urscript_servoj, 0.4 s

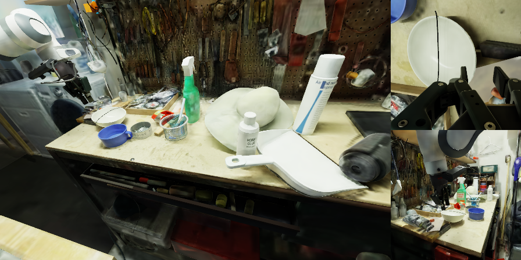R joints -3 13 20 -114 -25 119 30, 563 95 119, -1 -29 -96, 1 96 -29, 38. Camera 66 -569 365, 79 27 -55, 28 -96 -8
servoj([-0.0552, 0.2347, 0.3519, -1.9905, -0.4293, 2.0737, 0.5162])
rq_move(145)

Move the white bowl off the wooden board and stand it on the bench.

servoj([-0.0836, 0.2997, 0.3218, -2.0663, -0.4575, 2.2444, 0.5190])
rq_move(146)
